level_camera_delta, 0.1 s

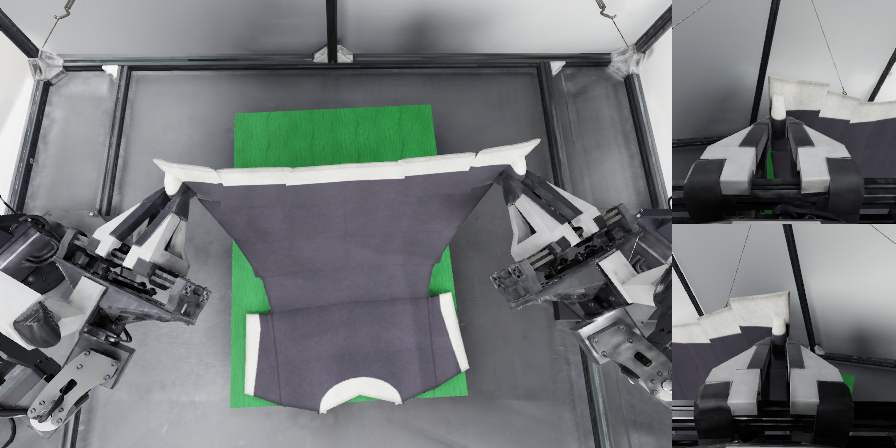R 180 418 172, -47 -2 88, 85 26 46, 11. L -163 421 155, 40 -2 92, 89 -25 -39, 11. Camera 799, 0 96 29, 100 0 0

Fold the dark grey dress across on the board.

R496533532496512496489 L500530535496488503489
